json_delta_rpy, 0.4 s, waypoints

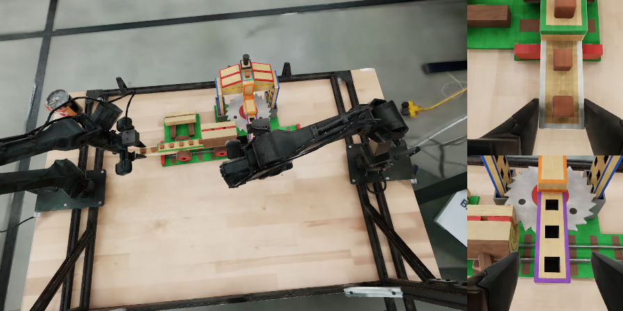R 59 -98 184, 70 3 -71, 5 -100 1, 52. L 105 272 47, 3 -52 -85, -100 -4 0, 31. Camera -261 -15 890, 36 -2 -93, -9 -100 -2

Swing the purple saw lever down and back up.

{"right": {"position": {"x": 4.0, "y": 0.1, "z": -4.0}, "rotation": {"roll": 0.0, "pitch": 0.1, "yaw": 0.0}}, "left": {"position": {"x": 7.7, "y": -159.0, "z": 0.6}, "rotation": {"roll": -8.7, "pitch": -0.2, "yaw": 0.0}, "grip": 0.32}}
